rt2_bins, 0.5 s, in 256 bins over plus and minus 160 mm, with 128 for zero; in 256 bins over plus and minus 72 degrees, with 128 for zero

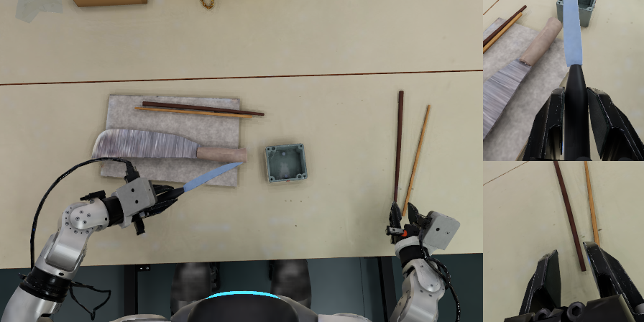R 196 -316 55, 83 -9 -54, -13 -99 -3, 26. L 220 137 94, 29 -77 -58, -93 -36 2, 20. Camera 148 4 850, 18 0 -98, -1 -100 0

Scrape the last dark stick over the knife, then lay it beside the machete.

0 141 127 99 128 128 128 207 128 128 128 128 128 128 255
